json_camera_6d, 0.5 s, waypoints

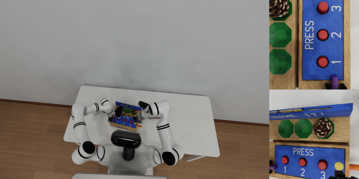R 9 281 1312, -31 42 85, 92 36 15, 0. L -209 272 1358, -1 51 86, -24 83 -50, 25. Camera 1396, 1 -51 -86
{"right": {"position": [0.009, 0.281, 1.312], "rotation": [0.246, -0.833, 0.496, 0.919, 0.362, 0.153], "gripper": 0.000}, "left": {"position": [-0.209, 0.272, 1.358], "rotation": [0.970, 0.212, -0.117, -0.242, 0.831, -0.501], "gripper": 0.025}}

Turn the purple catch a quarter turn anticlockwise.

{"right": {"position": [0.009, 0.281, 1.312], "rotation": [0.246, -0.833, 0.496, 0.919, 0.363, 0.153], "gripper": 0.000}, "left": {"position": [-0.209, 0.272, 1.358], "rotation": [0.995, 0.087, -0.042, -0.096, 0.854, -0.512], "gripper": 0.005}}
